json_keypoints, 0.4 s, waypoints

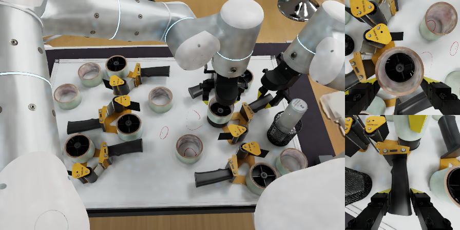R 706 -355 49, -13 28 -95, 91 40 0, 41. L 680 -192 98, 2 -2 -100, 2 100 -2, 82. Camera 156 -15 894, 51 -1 -86, -2 -100 0
{"right": {"points": [720.8, -389.5, 162.5, 677.6, -367.7, 48.5, 733.8, -343.0, 48.5]}, "left": {"points": [677.9, -189.8, 217.8, 681.0, -140.9, 97.1, 678.8, -242.6, 98.7]}}

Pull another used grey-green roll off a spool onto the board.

{"right": {"points": [720.1, -388.5, 162.3, 687.0, -362.7, 48.2, 722.8, -346.6, 48.2]}, "left": {"points": [677.9, -188.9, 239.4, 681.0, -157.2, 118.8, 679.6, -225.5, 120.1]}}
